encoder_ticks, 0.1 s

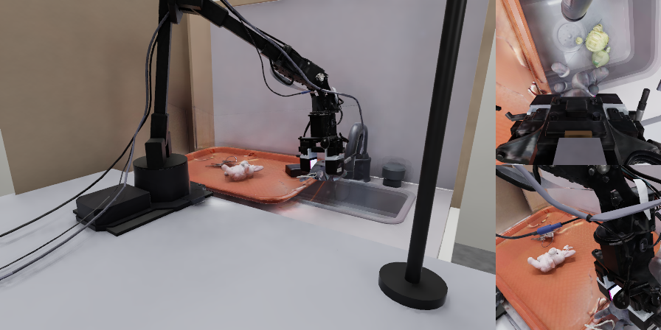R joints -48 8 23 -10 55 -33, 191 -245 71, -5 -14 -99, -17 -98 15, 28. Camera -368 -502 257, 75 59 -29, 62 -79 -1
1504,2142,2314,1936,2673,1676,28

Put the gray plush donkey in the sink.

1486,2185,2271,1928,2698,1768,22
